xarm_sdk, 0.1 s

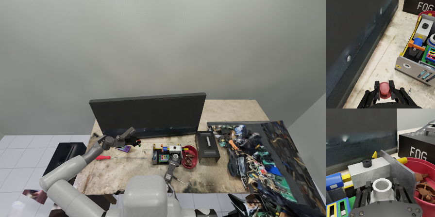R 432 -157 78, 92 -38 -4, -38 -92 -1, 43. L 525 129 165, 43 -69 -58, -85 -53 0, 19. Camera -82 -40 1149, 70 -2 -72, -2 -100 1
right.set_servo_cartesian([431.9, -156.8, 78.0, -167.4, -87.8, -35.2])
right.set_gripper_position(500)
left.set_servo_cartesian([525.1, 128.9, 164.5, -179.9, -54.9, -58.0])
left.set_gripper_position(218)

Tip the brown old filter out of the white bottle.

right.set_servo_cartesian([431.9, -156.0, 85.6, -168.2, -87.7, -34.4])
right.set_gripper_position(599)
left.set_servo_cartesian([525.2, 129.2, 164.3, -179.9, -54.9, -58.0])
left.set_gripper_position(0)
